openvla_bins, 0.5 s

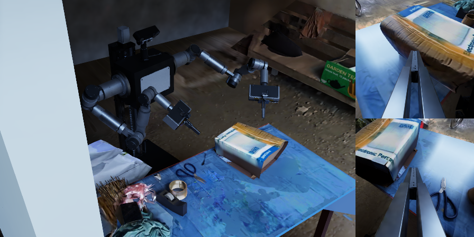R 99 69 1817, 75 66 3, -42 51 -75, 0. L 458 -14 1945, -11 92 -38, -99 -8 10, 0. Base. Camera 1264, 0 -83 -56

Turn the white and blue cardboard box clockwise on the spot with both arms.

128 128 128 128 128 128 0 128 128 128 128 128 128 0 147 134 130
